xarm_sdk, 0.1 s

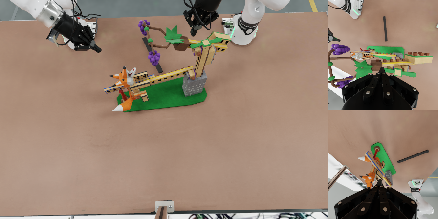R 340 -254 364, 19 60 -78, -98 19 -9, 0. L 360 135 475, 7 -24 -97, -24 94 -25, 1. Camera 867 30 1046, -34 -1 -94, 2 100 -2
right.set_servo_cartesian([340.3, -253.8, 363.6, -173.5, 38.2, -97.2])
right.set_gripper_position(4)
left.set_servo_cartesian([360.0, 135.5, 475.4, -165.6, 0.3, -165.3])
left.set_gripper_position(7)

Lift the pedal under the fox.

right.set_servo_cartesian([351.3, -265.2, 336.9, -176.9, 35.0, -113.1])
left.set_servo_cartesian([360.2, 135.6, 475.4, -165.7, 0.4, -165.3])
left.set_gripper_position(0)
